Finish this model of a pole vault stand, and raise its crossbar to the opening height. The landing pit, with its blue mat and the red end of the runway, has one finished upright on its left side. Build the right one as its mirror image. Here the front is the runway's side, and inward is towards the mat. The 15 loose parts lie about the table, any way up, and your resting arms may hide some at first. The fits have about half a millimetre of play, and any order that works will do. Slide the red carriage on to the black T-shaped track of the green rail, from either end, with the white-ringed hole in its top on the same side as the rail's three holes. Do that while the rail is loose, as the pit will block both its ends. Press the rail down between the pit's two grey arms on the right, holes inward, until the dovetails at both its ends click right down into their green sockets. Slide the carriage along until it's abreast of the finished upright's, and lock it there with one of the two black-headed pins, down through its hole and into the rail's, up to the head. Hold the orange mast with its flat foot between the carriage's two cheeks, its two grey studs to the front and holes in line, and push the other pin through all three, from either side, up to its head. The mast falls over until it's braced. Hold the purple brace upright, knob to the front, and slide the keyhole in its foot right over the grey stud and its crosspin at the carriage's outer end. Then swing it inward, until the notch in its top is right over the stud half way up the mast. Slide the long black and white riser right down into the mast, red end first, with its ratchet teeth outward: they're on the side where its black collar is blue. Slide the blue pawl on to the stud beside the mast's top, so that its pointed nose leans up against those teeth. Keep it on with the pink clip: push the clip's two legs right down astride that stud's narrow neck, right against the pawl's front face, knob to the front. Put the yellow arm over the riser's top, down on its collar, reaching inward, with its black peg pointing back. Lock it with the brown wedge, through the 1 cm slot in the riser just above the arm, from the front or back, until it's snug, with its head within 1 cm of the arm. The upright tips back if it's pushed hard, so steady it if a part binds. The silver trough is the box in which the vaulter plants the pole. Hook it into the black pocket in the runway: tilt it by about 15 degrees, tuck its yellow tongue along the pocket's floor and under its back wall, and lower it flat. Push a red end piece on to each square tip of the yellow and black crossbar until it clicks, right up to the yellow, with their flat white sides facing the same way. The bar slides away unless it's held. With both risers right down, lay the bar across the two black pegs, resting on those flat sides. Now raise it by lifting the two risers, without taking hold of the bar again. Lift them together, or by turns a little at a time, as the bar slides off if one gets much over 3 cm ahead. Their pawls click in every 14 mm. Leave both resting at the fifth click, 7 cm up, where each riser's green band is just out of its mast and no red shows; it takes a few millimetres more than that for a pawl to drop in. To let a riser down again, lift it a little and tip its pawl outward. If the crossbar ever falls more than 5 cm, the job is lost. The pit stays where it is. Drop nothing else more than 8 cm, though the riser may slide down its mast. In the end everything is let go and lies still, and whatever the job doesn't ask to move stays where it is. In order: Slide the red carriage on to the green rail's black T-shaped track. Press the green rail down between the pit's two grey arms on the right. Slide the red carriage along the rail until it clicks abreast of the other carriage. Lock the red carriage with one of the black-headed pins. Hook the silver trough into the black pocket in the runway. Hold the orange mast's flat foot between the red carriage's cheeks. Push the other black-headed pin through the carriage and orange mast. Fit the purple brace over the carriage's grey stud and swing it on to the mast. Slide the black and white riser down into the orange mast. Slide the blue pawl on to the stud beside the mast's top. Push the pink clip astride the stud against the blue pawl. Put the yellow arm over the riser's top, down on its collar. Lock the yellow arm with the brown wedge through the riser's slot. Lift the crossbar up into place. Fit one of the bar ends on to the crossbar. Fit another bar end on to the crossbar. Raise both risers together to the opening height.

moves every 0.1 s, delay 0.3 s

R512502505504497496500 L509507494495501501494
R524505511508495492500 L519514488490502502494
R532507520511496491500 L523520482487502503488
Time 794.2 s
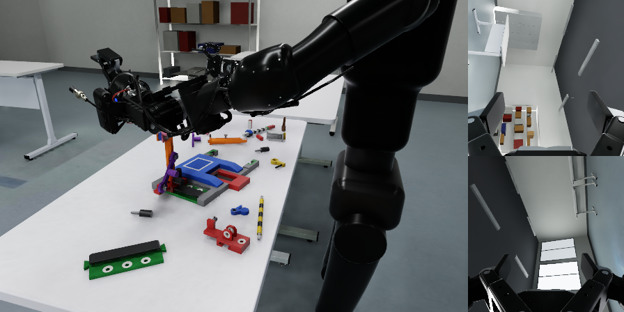C524 R455549568401486497513403520088e577536555 L416539458427482566505402478088e517530388

R532508520511495491500 L525521481486503503491
R526506516509496492500 L521517484488502502495
R526505516509496492500 L520517483488502502491
R528506514510494491500 L524519483487503503491e516497476
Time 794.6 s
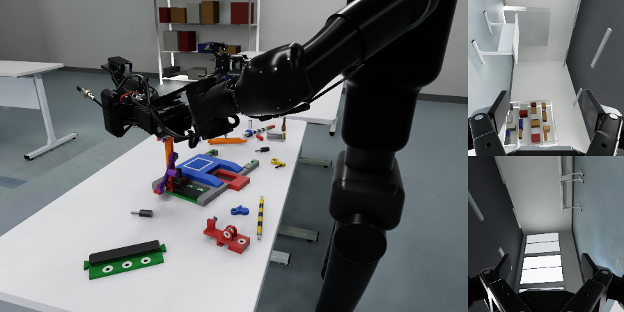C524 R466552571401499488500400508088e586533563 L425546453431490571508400495075e520529378

R525505515509496492500 L521518483488502503495e515499479
R525504515508496493500 L520517483489501502500
R529507514509494492500 L523519483487502502500
R526506515509496492500 L521518485488502502500
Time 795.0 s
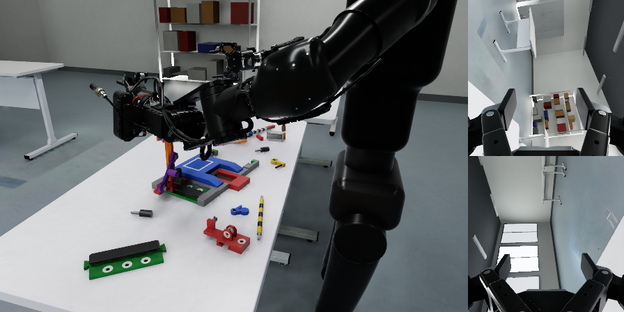C524 R476553577402512482489401495088e594527569 L434553446433500575513402512066e526526369

R525505514509496492500 L522517484488502502500
R528505514510495492500 L525519483487503503500
R524503515509496493500 L521518484489502502500
R524503514508496492500 L521517484489502502500
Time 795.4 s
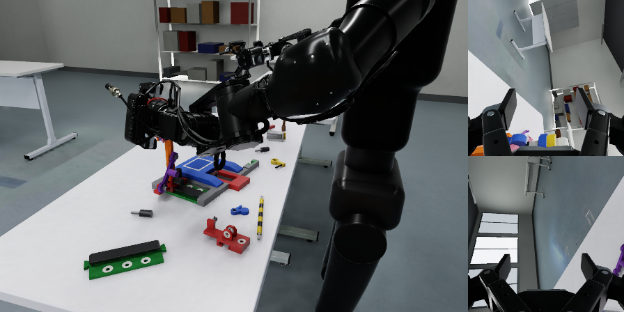C524 R487556581406525476479404481088e600521573 L443560440435511575517406528066e530523362

R527504514509495491500 L524519483487503503500
R525503515509496493500 L521518484488502502500e513492488
R524502515509496493500 L522517484488502502500e513492489
R527504514509495492500 L524518483487502502500
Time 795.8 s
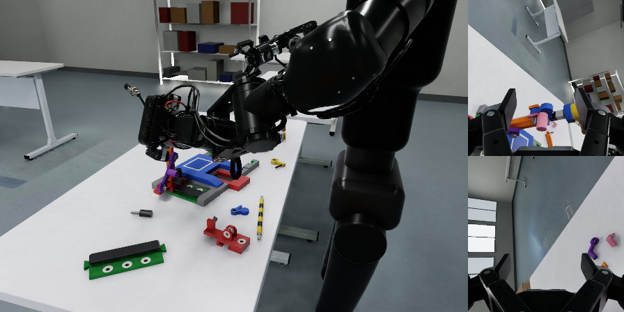C524 R498559586412540473469411467088e605515575 L452567434438521575522413544066e535518356

R523502514508496494500 L521518484488502502500
R512500509504498497500 L522517485489502502500
R503499503 L525519483487502502500
L522518485488502502500
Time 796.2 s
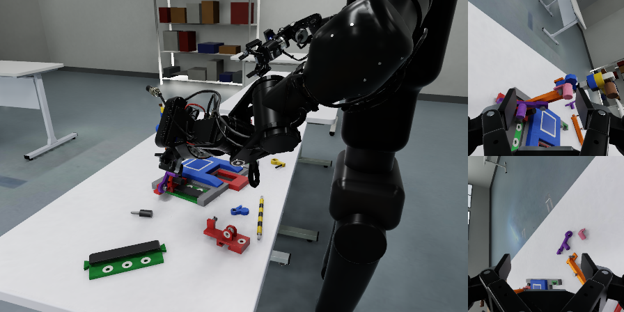C524 R508560592419552473463419455088e608511576 L461574427439532572527423557066e539513352

Re499493501 L521517484489503502500
Re499492501 L524519483487503502500
R498495501 L522517484488502502500
L523516485489502502500
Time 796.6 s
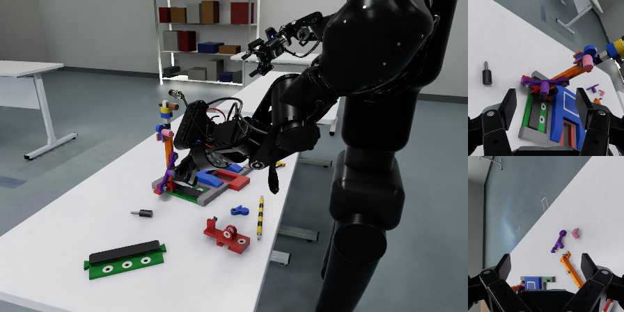C524 R509561592420553473463419454088e608509576 L470581421440542568532435568066e542509350

R501502500 L525519483487502502500
R501502500 L522517485489502502500
L522516485489502502500
L525519483487502502500
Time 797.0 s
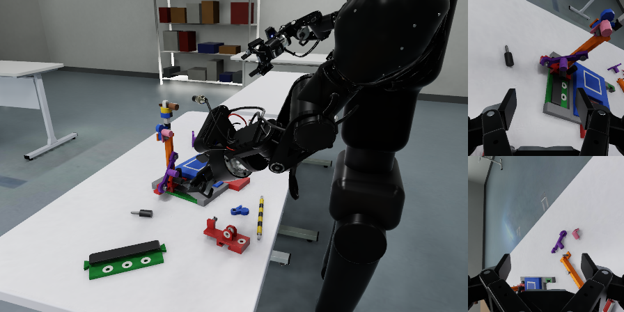C524 R508560592419553473463419454088e608508576 L480589414440552561537450578066e544506348

L522517486489502502500
L522517485489502502500
L525518483487503502500
Re499493500 L523516486489502501500
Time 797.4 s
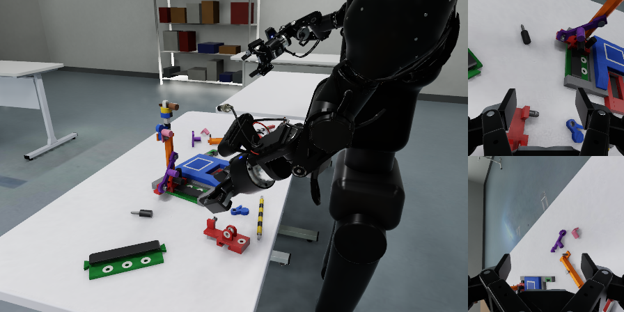C524 R508560592419553473463419454088e608508576 L488596408440559554541465584066e546504348

Re499493500 L521515487490502502500
R498496501 L520515488490502502500
L519514490492501501500
R502503499 L515511492494501501500
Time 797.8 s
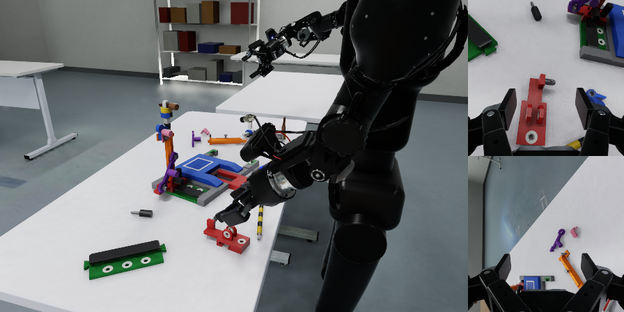C524 R508560592419553473463420454088e607507576 L497602401439565545546483587066e547504347

R501503499 L509506496497501500500
L507505497497500500500e507504498
L507505496496501501500e508504497
L510507496497500500500
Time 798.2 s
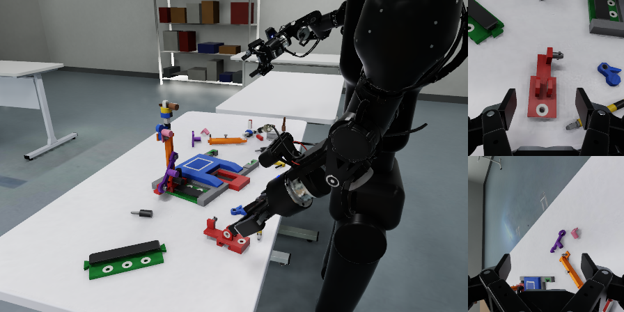C524 R508560592419553473463419454088e607507576 L502606398439568540547491588066e548506347

L508506496497500500500
L507505497497501500500
Re499494500 L506504497
Re499493500 L506505497498500500500
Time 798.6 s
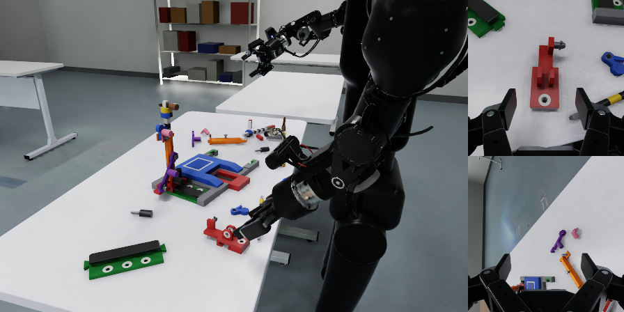C524 R508560592419553473463419454088e607506576 L505608396438569537548497588066e550508346

R499496501 L505504497497500500500
L504502499
R502502500 L502501500e505501499
R501502499 Le505501499
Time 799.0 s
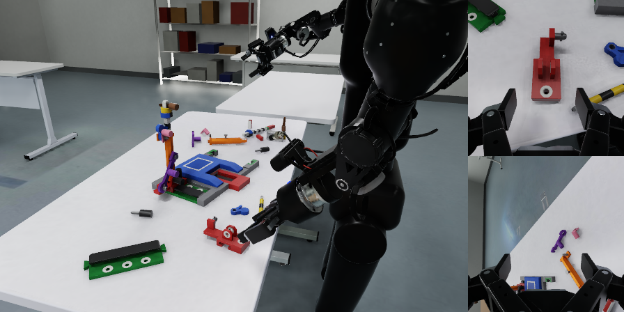C524 R508560592419552473464419454088e606505576 L507610395438570534549500587066e551508346

L502501500
hold
hold
hold
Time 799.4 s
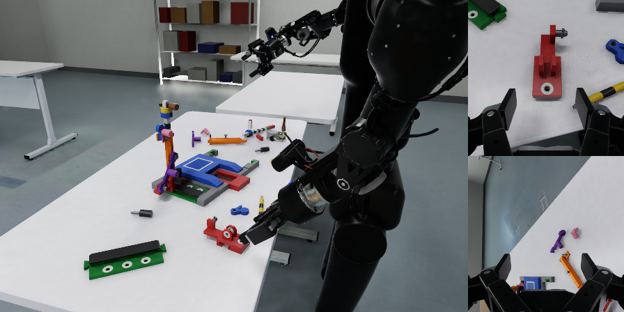C524 R508560592419553473463420454088e606505576 L507610394438571534548501588066e552509346

hold
L499503501
L498505502
L497504502
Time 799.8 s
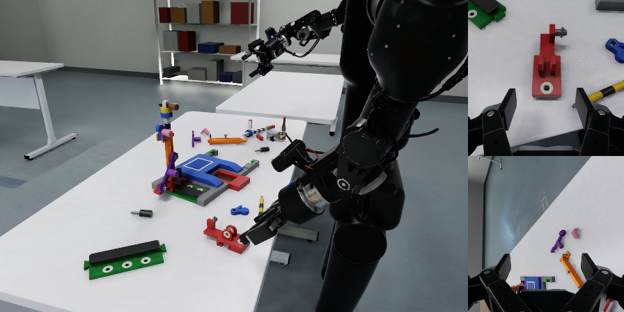C524 R508560592419553473463419454088e606505576 L507610395438571534549501587066e552509346

L496504502
L496505502
L497505501
L497505502
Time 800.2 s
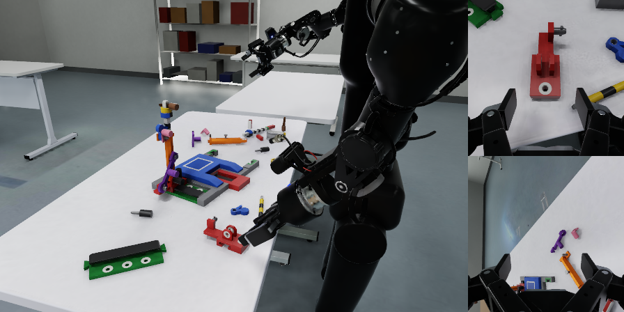C524 R508560592419553473463419454088e606505576 L507612395438571534549500587066e552511346

L496505502e506508500
L496504502e506507500
L498506500
L498506501501499501500
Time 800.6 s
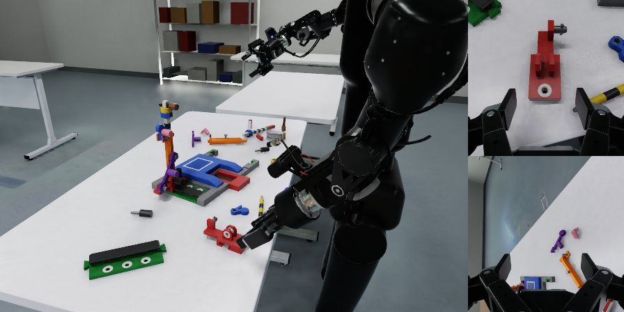C524 R508560592419553473463419454088e606505576 L505614397438571534549500587066e552513347

L497504501
L497505502
L496505502
L497504502
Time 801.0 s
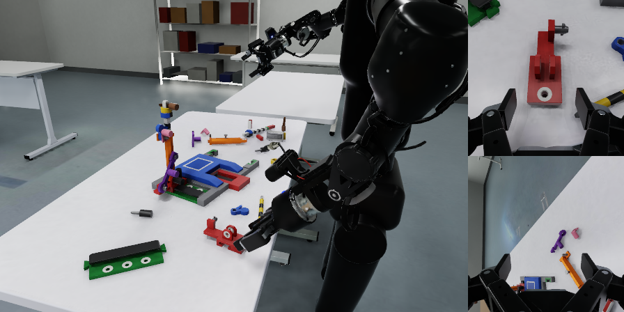C524 R508560592419553473463419454088e606505576 L504616397437570534548500588066e553516347

L497505501
L496506502
L496504502
L498501501
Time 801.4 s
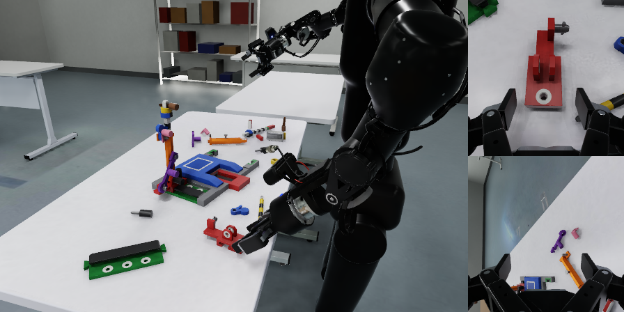C524 R508560592419553473463419454088e606505576 L503618398437570534548500588066e553518347

hold
hold
hold
L499501499
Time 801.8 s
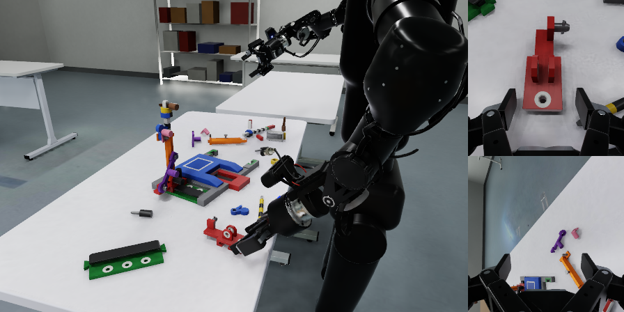C524 R508560592419553473463419454088e606505576 L503619398437570534548500588066e553520348

L499502499
L499502500
L500502500
hold
L500501500
L500501500
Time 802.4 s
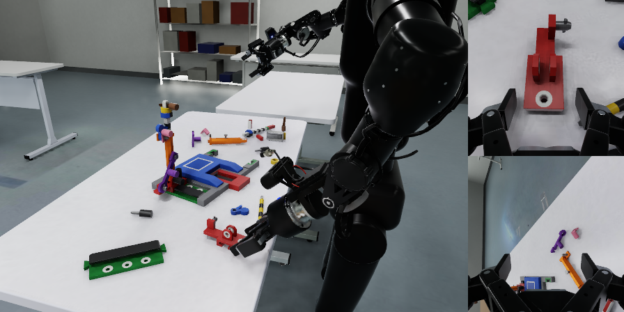C524 R508560592419553473463419454088e606505576 L502620398437570534548500588066e553520348

L500502500
hold
L500501501
L500501501
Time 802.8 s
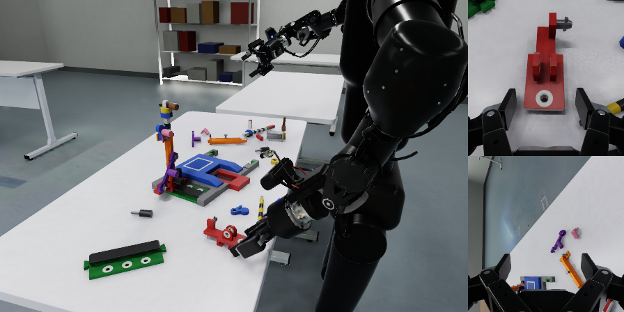C524 R508560592419553473463419454088e606505576 L502621398437570534548500588066e553520348

L500502500
hold
L501502500
L500500500
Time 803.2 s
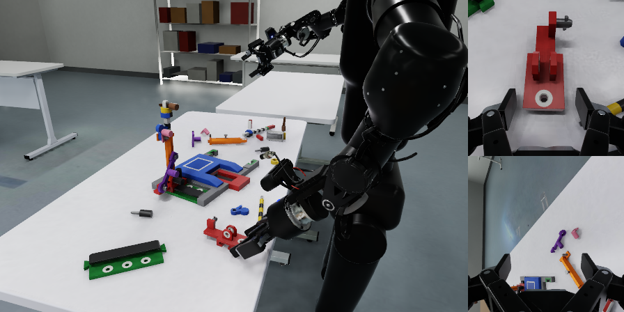C524 R508560592419553473463419454088e606505576 L502621398437570534548500588066e553521348

hold
L500499500
hold
L500500500
hold
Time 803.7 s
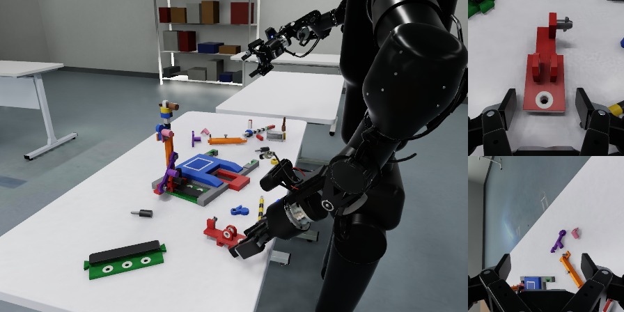C524 R508560592419553473463419454088e606505576 L502621398437570534548500588066e553521348

hold
hold
hold
hold
L500501499
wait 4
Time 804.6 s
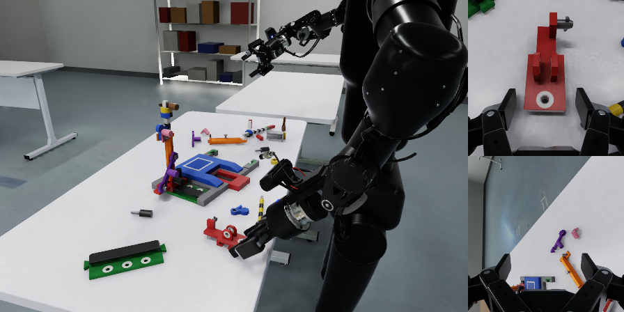C524 R508560592419553473463419454088e606505576 L502621398437570534548500588066e553521348

hold
L501500500
L501498499
L501497499
L501496498
L500496498
L500496498
L500497499
L500498500
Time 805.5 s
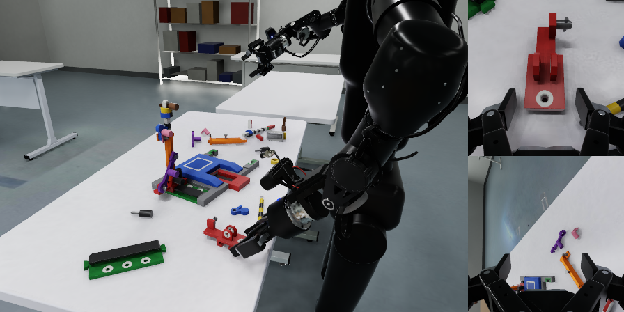C524 R508560592419553473463419454088e606505576 L502620397437570534548500588066e553520348

hold
hold
hold
hold
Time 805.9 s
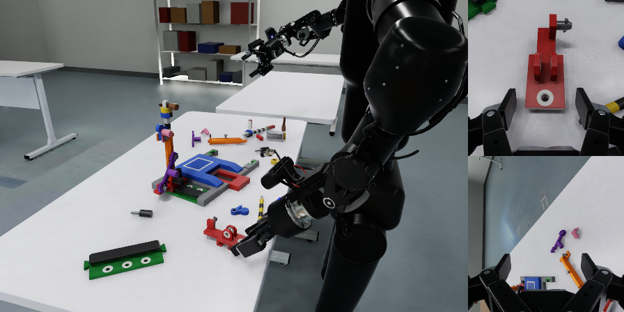C524 R508560592419553473463419454088e606505576 L503619397437570534548500588066e553519348

hold
L499499500500499501460
L499499500500499500460
L500500501500500500460
L500500500500500500460
L500501500500500500460
L500501500500500500460
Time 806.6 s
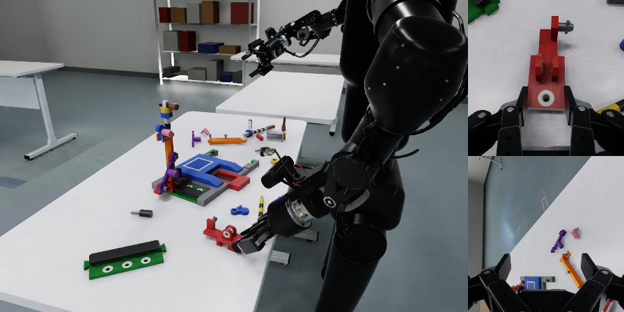C524 R508560592419553473463419454088e606505576 L502619397437570534547500588041e553519348

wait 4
R500500487498501497489 L501488500
R500500475496502495489 L501476500
R500498467495501494475 L499474507499503501490
R500498465495502493481 L498477515498507503490
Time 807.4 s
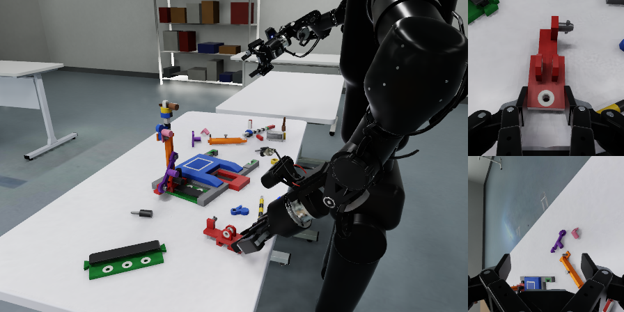C524 R508561590420554473461420455084e607504576 L503618398437570534548500588041e553518347

R500498466496502494489 L497478518498508503490
R500499466496501494479 L497481520498508503490
R500500466495501493481 L496483525498510505490
R500499464494501493489 L497484527498510505490
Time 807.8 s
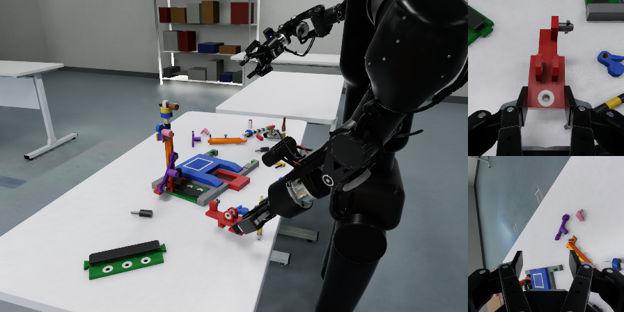C524 R508560576424559472452421463060e611500576 L503608403439569538554503584041e552512346

R500499477497501496500 L497490516499506503490
R500499477497501496500 L497489518499506502490
R500500470495502494500 L498487523497509503490
R499499462495501494500 L497483528498511505490
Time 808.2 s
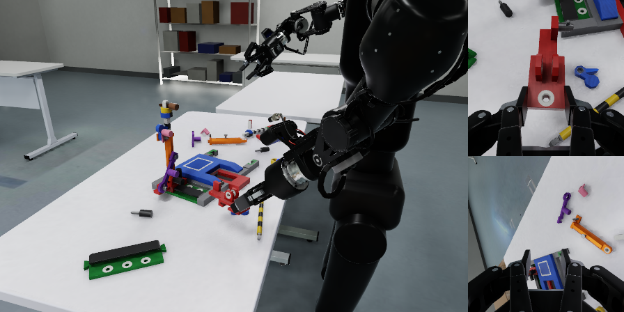C524 R508560564429563469444423469042e611498576 L502603412440567543564508576041e550510347

R498499475497500496500 L497490517499506503490
R498498474496500496500 L497490518500506503490
R498499468495502494500 L498487524499509504490
R499499460495500494500 L498484529498511504490
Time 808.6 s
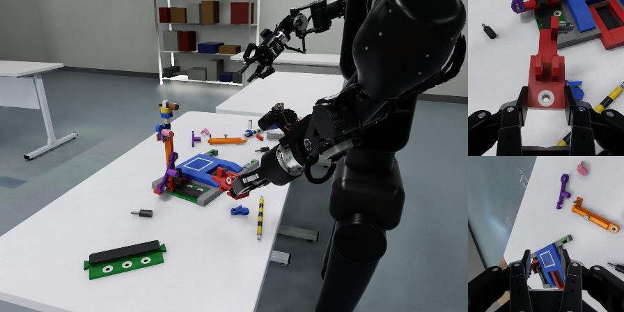C524 R508560552434567467437426476042e610497576 L502599420443567548573513568041e548511347

R499498474497499497500 L498489519499507502490
R498498474496500496500 L498488519500507503490
R498499468495502494500 L499487524498509504490e497506503
R498499460495501494500e481494497 L498484530499511504490
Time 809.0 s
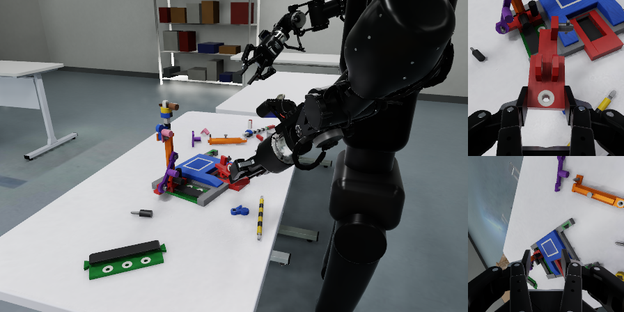C524 R508560541438570464431430481042e606497575 L501595429447566553580518558041e546512348

R499499474497500496500e486491497 L499489520500507502490
R497495474497499497500 L498489518499506503490
R498497468495501495500 L499487524499509504490
R500500460494501494500 L498483530499511504490
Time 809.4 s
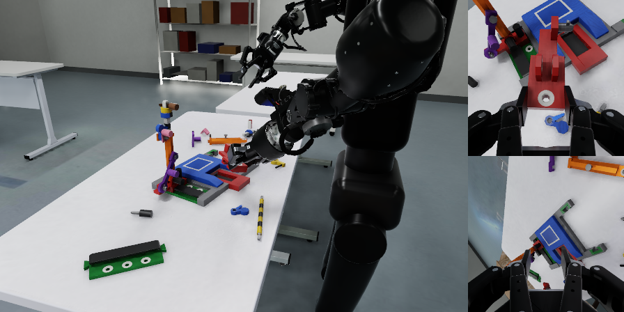C524 R508561529443573462425435488042e600497575 L501591437451566557585523547041e544514350

R499499474497500496500 L498488519499507503490
R499499473497499496500e482492494 L498487520500507503490
R498499467495501494500e478491491 L500488524498509503490
R498497461495501494500 L498483529499511504490e480500513
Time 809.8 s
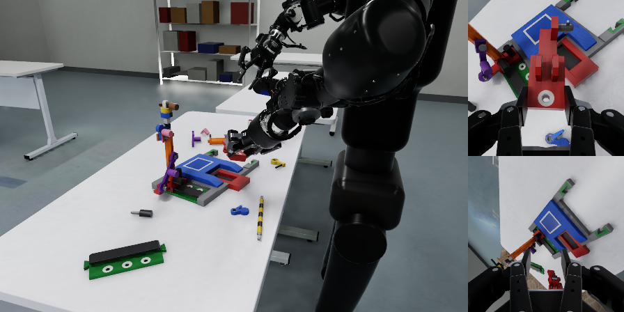C524 R507560518448574459420440494042e594496573 L500586446455565561589528536041e540516352

R499498474497500497500 L499488519500507503490e484496509
R500499473497499497500 L497488518499507504490
R499499467495501494500 L498487525498510504490
R499499463494501494500e476495486 L498484529499511504490
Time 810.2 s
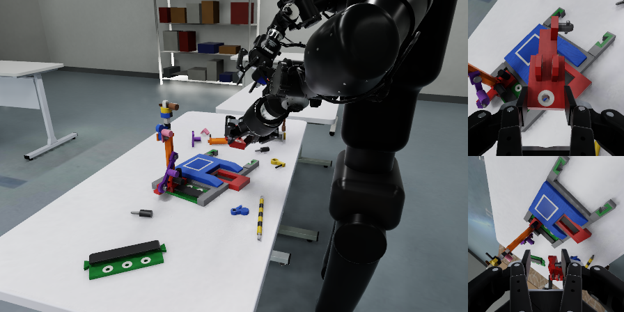C524 R507560506452576455415447500042e586494570 L501582455460565565592532524041e534517356

R499500470496501495500e480493487 L497484528499510504490
R498498478498500497500 L497485526498510504490e479493519
R499498481498500498500 L498487523499509504490e480490517
R499499485498500498500 L498489518499507504490
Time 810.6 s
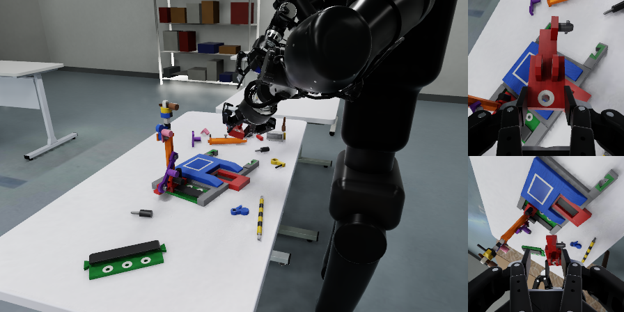C524 R507560494458576451411455506042e579494567 L500578465467566567593537509041e528517362

R499500491 L499493510500503502490
R499500497e497492496 L499494508500503501490
Re498491497 L499495509499503501490
R499497499 L498494509499503502490e490490509
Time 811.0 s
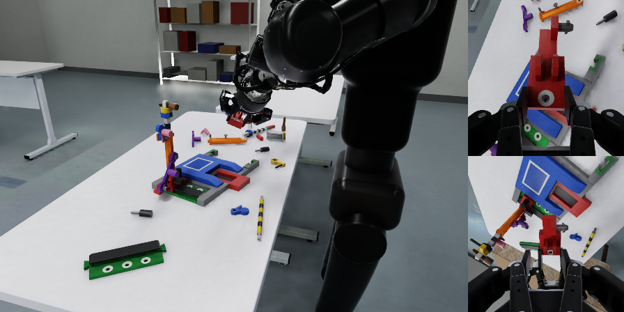C524 R507560488459576449410457507042e575493564 L500574472471566569591540500041e522515367

L500495508500503502490e491488508
L497494508500503502490
L499495508500503501490
L499495508500503501490
